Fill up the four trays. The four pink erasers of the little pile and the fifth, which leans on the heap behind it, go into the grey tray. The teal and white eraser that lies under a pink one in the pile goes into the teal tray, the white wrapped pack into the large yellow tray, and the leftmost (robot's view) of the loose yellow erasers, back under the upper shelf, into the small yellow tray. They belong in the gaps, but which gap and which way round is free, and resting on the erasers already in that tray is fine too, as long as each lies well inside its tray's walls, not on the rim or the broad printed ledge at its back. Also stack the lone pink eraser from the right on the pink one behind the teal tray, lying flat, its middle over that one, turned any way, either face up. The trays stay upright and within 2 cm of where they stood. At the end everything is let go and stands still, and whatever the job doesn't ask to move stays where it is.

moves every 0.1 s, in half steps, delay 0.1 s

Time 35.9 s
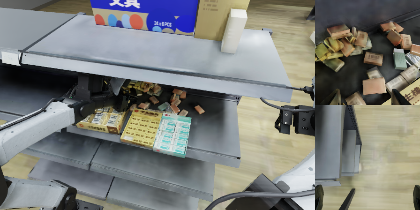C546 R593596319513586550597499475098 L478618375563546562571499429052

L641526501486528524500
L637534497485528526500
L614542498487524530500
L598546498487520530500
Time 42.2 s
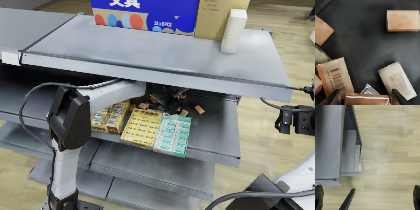C546 R593596319513586550597499475098 L521636376550581529548502412046

L500500502500498500486
L500500502500500500486
L500500502500500500486
L507466507510500477490
L514432515521500453490
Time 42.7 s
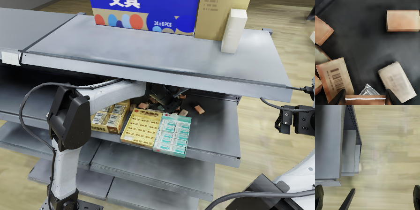C546 R593596319513586550597499475098 L521636376551581529548502412040

L507414513525498447490
L504400518525496447490
L483402526525492451490
L460418524523488455490
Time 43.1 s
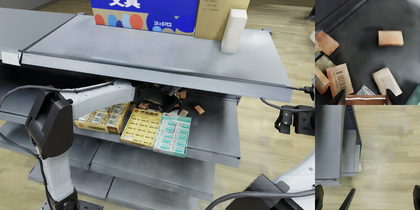C546 R593596319513586550597499475098 L520627375566566536548501412040

L418442523520480464490
L390452524519474470490
L364454523519470472490
L353450522521468472490
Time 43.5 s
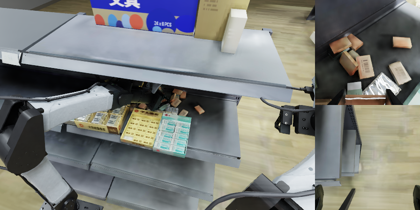C546 R593596319513586550597499475098 L505621376570552549557500418040

L347456518520468476490
L347464516518470480490
L346482512513470487490
L344500507505470491490
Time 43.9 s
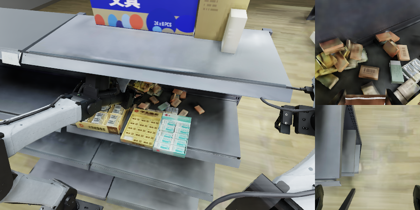C546 R593596319513586550597499475098 L477615378563540566572501431040

L346506506502472496490
L346506508498472498490
L346512512494474501490
L347520514488474503490
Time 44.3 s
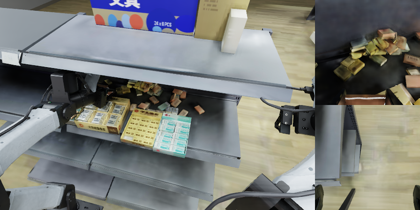C546 R593596319513586550597499475098 L449613380549536580585500448040

L348532510481474506490
L348534508477472507490
L352544504465472510490
L353558498455470513490
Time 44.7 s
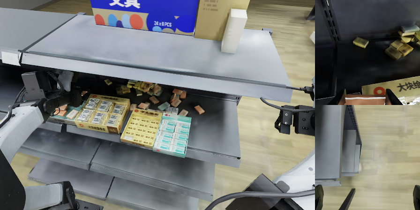C546 R593596319513586550597499475098 L422616382530544585594499467040

L386572490439476517490
L412584483428482520490
L446584486431490517490
L463580488437492515490
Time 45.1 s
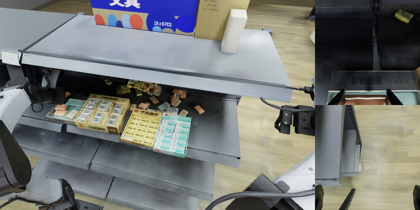C546 R593596319513586550597499475098 L404623384515565574598500479040

L483568492455496509490
L494550503470500505490
L500532502482502502490
L496520504488502501490
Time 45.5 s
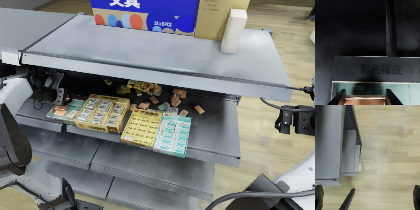C546 R593596319513586550597499475098 L401631383511579560598501481040

L496514504492500501490
L496512504494500501490
L496514504494500501490
L498514504494500501490
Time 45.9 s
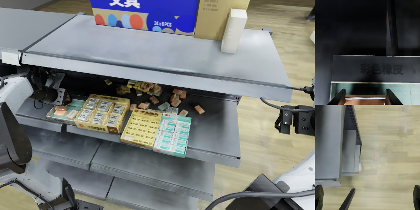C546 R593596319513586550597499475098 L401631383511580559598501481040

L498512504
L500506502
hold
hold
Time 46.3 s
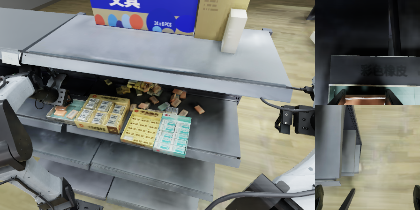C546 R593596319513586550597499475098 L400633384510581557598501481040

hold
hold
L500500500500500498514
L500500500500500498510
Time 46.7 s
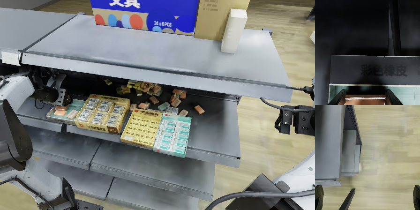C546 R593596319513586550597499475098 L400633384510581557598501481041

L500500500500500500508
hold
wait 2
R508514537542482483500 L500470502519500494500
R516526573583466467500 L500438504537500488500
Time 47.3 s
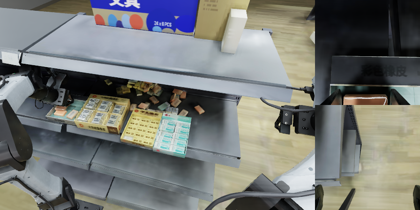C546 R593596319513585551597499476098 L400632384510581557598501481050

R487548582597458469500 L507420493553506486500
R472530594599454467500 L508406483561508487500
R446520598574458474500 L516428442547514489508
R423524593548464483500 L524452407533520486508
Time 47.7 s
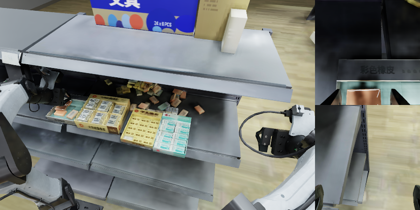C546 R588615326506563577599503489098 L401624381515568572598500479052

R398512601525466489500 L516464382525518491516
R386508603512470497500 L510468372524514495512
R377492608506470495465 L515480410516512498507
R377492608504472496465 L523492451510512497500
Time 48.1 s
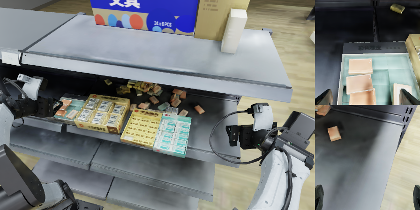C546 R568620341488554583599500514090 L399617364518556581597502478069

R373498606502472496481 L524506483503512494500
R373494608502472496500 L517514492499508494500
R371486608506470495500 L513512493499506494500
R369486609506468495500 L512510495500504496500
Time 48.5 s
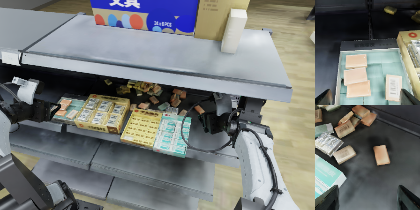C546 R542623357469557576593502537064 L400615361521554582597502474069

R368492603504466496500 L510508495
R366498597502464496500 L506504497
R382508581499468494500
R397518569495474492500 L500496498
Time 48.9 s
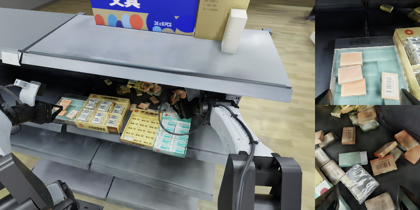C546 R519625372453559566582502557064 L402617360523554581596500472069

R431526550491482489500 L500496500
R454532537486488485500
R480524520489494487500
R493514509493498491500
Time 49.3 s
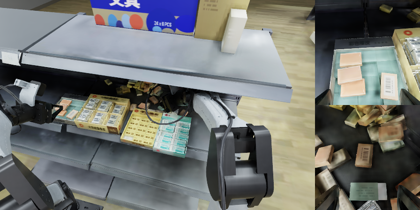C546 R507628380448563558576502565064 L402617360523554581596500472069

R498508502497500494500
R498504502
R499500506
R496500504
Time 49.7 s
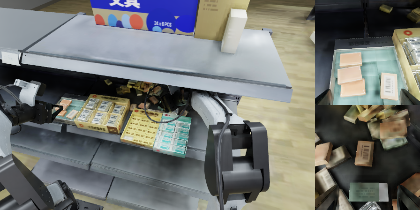C546 R506630380450566556576503565064 L402617360523554581596500472069

R496500504
R496500504
R498498504
R500498504
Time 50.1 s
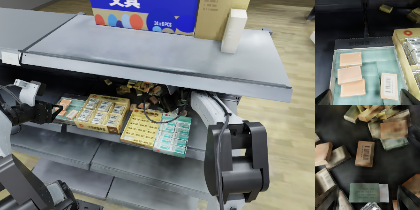C546 R506630381450566556576501566064 L402617360523554581596500472069

hold
hold
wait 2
R500506502498500496500
R500512502495502494500
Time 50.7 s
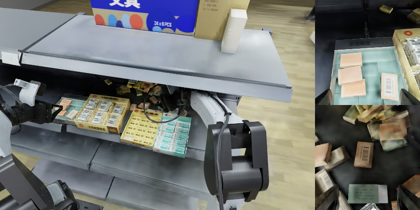C546 R506630381450566556576501566064 L402616360523553581596501472069

R500518500491502493500
R502524496489502493500
R504520496491502493500
R502520496491502493500
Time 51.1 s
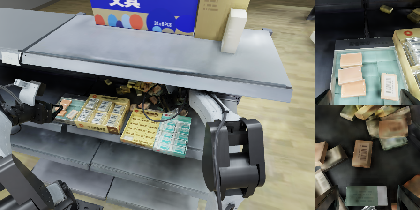C546 R506632382453569555576501565064 L402616360523553581596501472069

R500520498491500493500
R498518500491500493500
R498520498489500493500
R498522496489500491500
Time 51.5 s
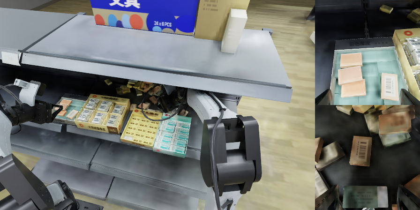C546 R506634382455573552576500565064 L402616360523553581596501472069

R497522494489500493500
R499524494487500491500
R499524494485502490500
R499520494487502489500
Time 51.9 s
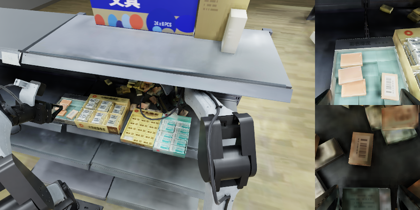C546 R505637383458576549576500565064 L402617360523554581596501472069

R498518496487500491500
R498516498487500491500
R500514500489500493500
R498510496494500497500
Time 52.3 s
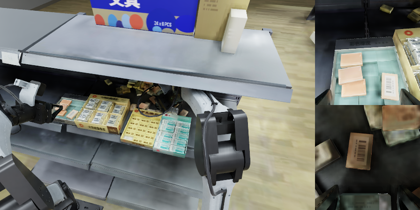C546 R504638384461580546576500565064 L402617360523554581596501472069

R497504492498498500500
R497502492
R499502494
R499502494
R499502494
R497502494
R497502494
R499502494
R499502494
R499500494
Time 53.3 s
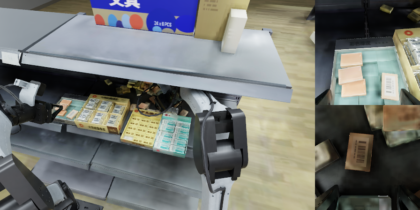C546 R504639384462581545576500565064 L402617360523554581596501472069

R498498496
R498496496
R500496496
R500496496
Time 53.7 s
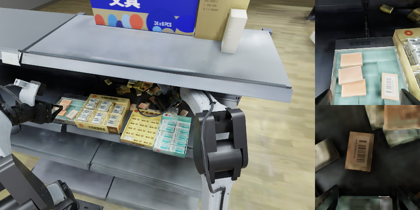C546 R504639384461581545576500565064 L402617360523554581596501472069

R500496496
R500496496
R500496496
R502496496
R502496496
R502498498
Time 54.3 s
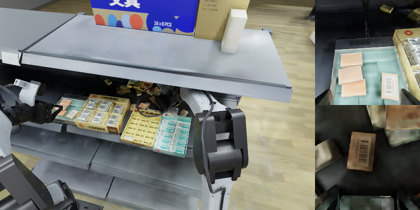C546 R504639384461581544575501566064 L402617360523554581596501472069

hold
hold
hold
R500498502500502500473
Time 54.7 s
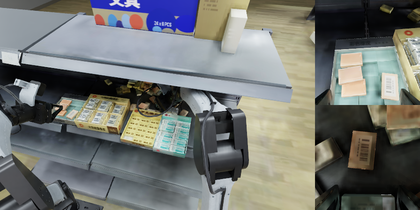C546 R504639383461581544575501566064 L402617360523554581596501472069

R500498502500502500473
R500498502500502500485
R500498502500500500485
R500498502500500500485
R495466513518502516490
R490434523536502532490
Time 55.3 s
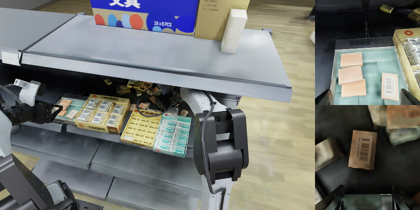C546 R504639383460581544575501566052 L402617360523554581596501472069

R490418519544502538490
R492406519544502536490
R497404512545508529490
R503406506545516525490
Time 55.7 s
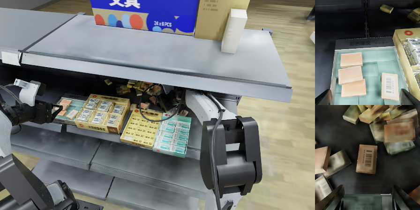C546 R503631383451567556576501565052 L402617360523554581596501472069

R525422473536540520490
R545432451530560519490
R568460420517578510490
R576484401509586505490
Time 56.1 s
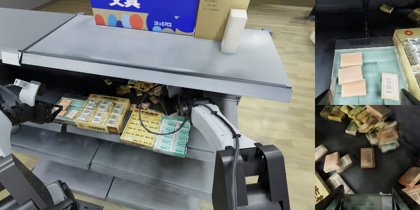C546 R507623373458555572586500550052 L402617360523554581596501472069

R580504397494586499490
R583520397481586494490
R569544414459570490490
R554574422440554488490
